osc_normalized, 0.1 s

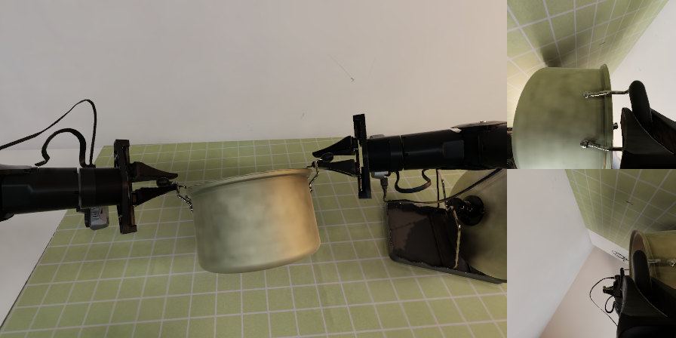R 392 -73 166, 25 90 -35, -86 4 -52, 14. L 348 197 169, 43 -75 -50, 85 14 51, 14. Camera 93 41 489, 66 2 -75, -1 -100 -4

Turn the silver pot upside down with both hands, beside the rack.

[-0.035, -0.005, -0.026, 0.019, 0.110, -0.031, 1.00, -0.019, -0.004, -0.019, -0.039, 0.096, 0.039, 1.00]
